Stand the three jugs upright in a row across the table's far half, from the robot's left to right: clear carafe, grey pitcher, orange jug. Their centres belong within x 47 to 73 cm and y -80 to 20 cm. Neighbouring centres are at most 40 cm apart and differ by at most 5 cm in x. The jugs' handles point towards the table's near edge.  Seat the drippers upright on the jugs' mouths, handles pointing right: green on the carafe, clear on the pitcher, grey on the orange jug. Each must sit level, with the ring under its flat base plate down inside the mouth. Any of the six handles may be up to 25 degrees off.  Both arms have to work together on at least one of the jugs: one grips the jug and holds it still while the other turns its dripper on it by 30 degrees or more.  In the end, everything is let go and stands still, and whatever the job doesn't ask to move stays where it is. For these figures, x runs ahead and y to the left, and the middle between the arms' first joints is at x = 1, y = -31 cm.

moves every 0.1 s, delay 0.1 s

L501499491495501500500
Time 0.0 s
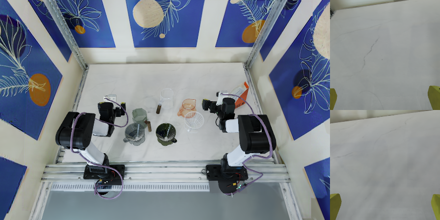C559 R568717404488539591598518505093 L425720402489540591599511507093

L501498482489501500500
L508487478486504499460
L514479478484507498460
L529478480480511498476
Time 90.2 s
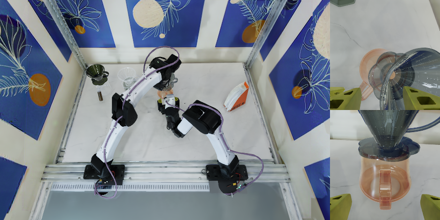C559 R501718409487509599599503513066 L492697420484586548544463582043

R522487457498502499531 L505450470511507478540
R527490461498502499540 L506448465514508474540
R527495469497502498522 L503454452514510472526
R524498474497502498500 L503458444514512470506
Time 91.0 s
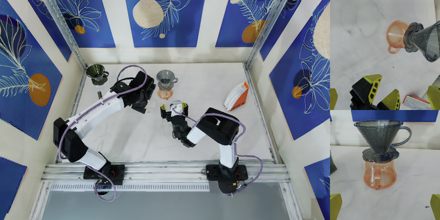C559 R509707392487507599599505513091 L478682381522582553538443573092

R506515493496501496500 L499472439512515473500
R506515493496500496500 L499476445510514475500
R505512494497500497500 L502480459509511479500
R504508497 L503482468508509482500
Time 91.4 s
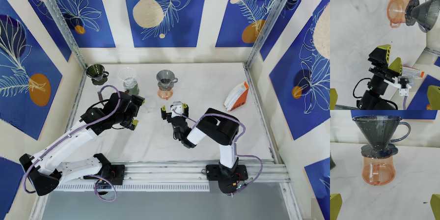C559 R510709391487510599599503513091 L471677360545570556533429563092

R501504499 L507485483506506486500
L510486494505504489500
L512488500504503491500
L512489501503502492500
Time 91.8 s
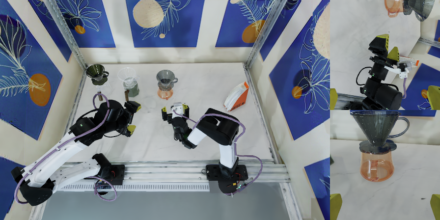C559 R510710391487511599599503513091 L469675353552565556531425559092

L512488502504502492500
L512487502504502492500
L510488502504502492500
L508489502503501493500
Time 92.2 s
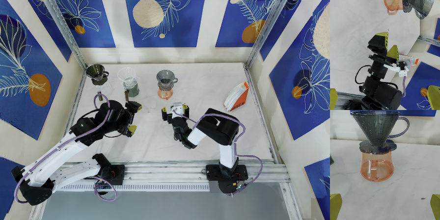C559 R510710391487511599599503513091 L470675353554564555530424558092

L505491502503501495500
L503493502502500497500
L501496501
hold
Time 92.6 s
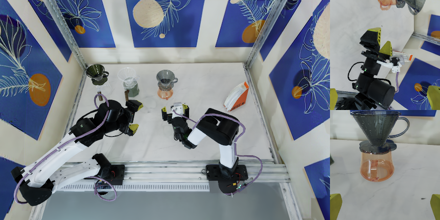C559 R510710391487511599599503513091 L472673354558559556526422556092

hold
hold
hold
hold
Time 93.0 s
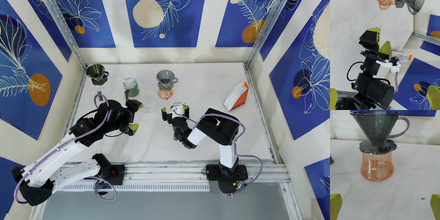C559 R510710391487511599599503513091 L472673354558559556526421556092

hold
hold
hold
hold
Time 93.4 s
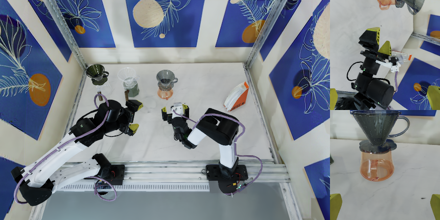C559 R510711391487511599599503513091 L472673354558559556526421556092

hold
hold
hold
hold
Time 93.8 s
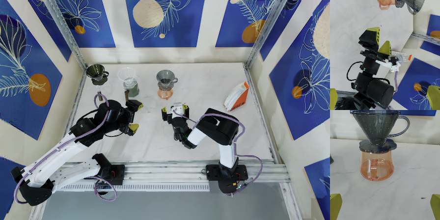C559 R510711391487511599599502513091 L472673354558559556526421556092

done
